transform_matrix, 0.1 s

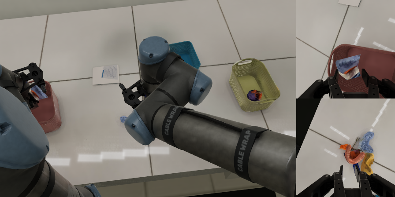R 426 7 101, 0 0 -100, 81 58 1, 33. L 497 461 96, 37 11 -92, -79 -48 -38, 60. Camera 8 -11 855, 53 5 -85, 3 -100 -4
right matrix: -0.583 0.813 0.004 0.426 0.813 0.583 0.004 0.007 0.001 0.005 -1.000 0.101; gripper: 0.033
left matrix: 0.486 -0.791 0.373 0.497 -0.869 -0.481 0.112 0.461 0.091 -0.379 -0.921 0.096; gripper: 0.060

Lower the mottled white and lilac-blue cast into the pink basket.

right matrix: -0.584 0.812 0.004 0.426 0.812 0.584 0.002 0.007 0.000 0.005 -1.000 0.100
left matrix: 0.482 -0.791 0.376 0.496 -0.871 -0.478 0.112 0.463 0.091 -0.382 -0.920 0.043; gripper: 0.020
